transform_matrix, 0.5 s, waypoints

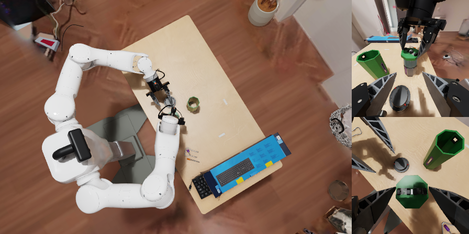R 448 2 133, 22 27 -94, 77 -64 -1, 80. L 445 106 136, 8 -86 -50, -100 -9 -1, 60. Camera 388 -162 1407, 6 12 -99, 90 -43 0
right matrix: 0.600 0.770 0.217 0.448 0.721 -0.638 0.270 0.002 0.346 -0.006 -0.938 0.133; gripper: 0.080
left matrix: 0.038 -0.996 0.083 0.445 -0.497 -0.091 -0.863 0.106 0.867 -0.009 -0.498 0.136; gripper: 0.060

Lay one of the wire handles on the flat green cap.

right matrix: 0.607 0.764 0.221 0.442 0.715 -0.645 0.269 -0.049 0.348 -0.005 -0.938 0.184
left matrix: 0.037 -0.996 0.082 0.445 -0.497 -0.089 -0.863 0.106 0.867 -0.009 -0.499 0.136
